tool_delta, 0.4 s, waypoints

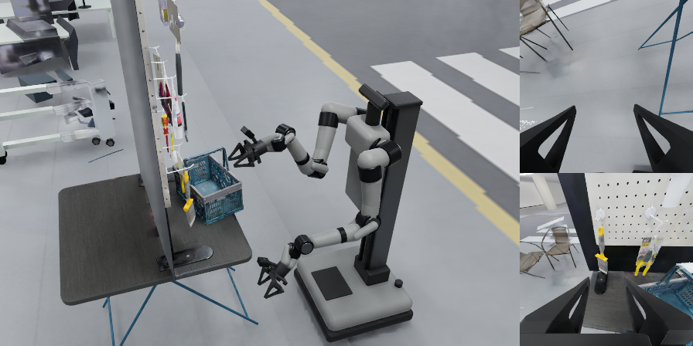R -101 952 1470, -86 26 -44, -44 5 90, 55. L 15 1417 1248, -67 66 -36, -28 22 93, 90. Base. Camera 1311, 0 56 83, 100 0 0

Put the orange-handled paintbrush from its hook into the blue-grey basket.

R500500500500499500499 L501500500500500500499 B517510500
